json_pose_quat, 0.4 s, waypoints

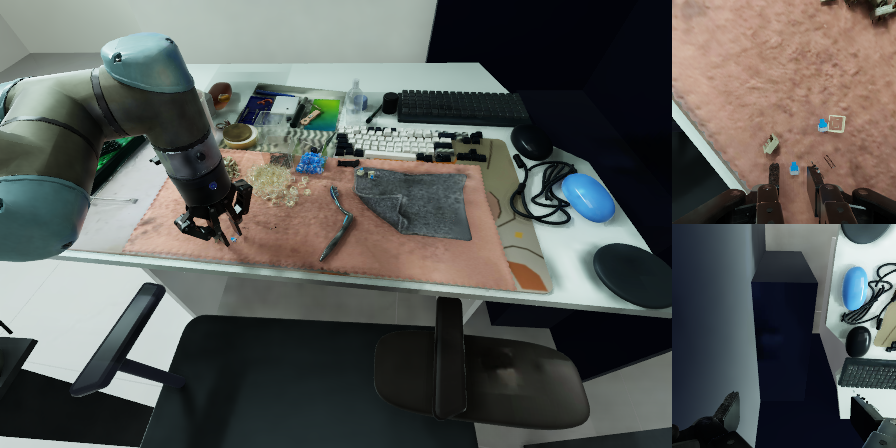R 374 -649 419, 48 1 -88, -1 100 0, 88. L 277 237 34, 0 0 -100, 76 -64 0, 25. Camera -45 6 482, 62 7 -78, 7 -100 -3
{"right": {"position": [0.374, -0.649, 0.419], "rotation": [0.249, -0.004, 0.968, 0.004], "gripper": 0.088}, "left": {"position": [0.277, 0.237, 0.034], "rotation": [0.000, 0.907, 0.421, -0.001], "gripper": 0.025}}

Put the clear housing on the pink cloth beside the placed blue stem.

{"left": {"position": [0.277, 0.236, 0.046], "rotation": [0.001, 0.907, 0.421, 0.003]}}
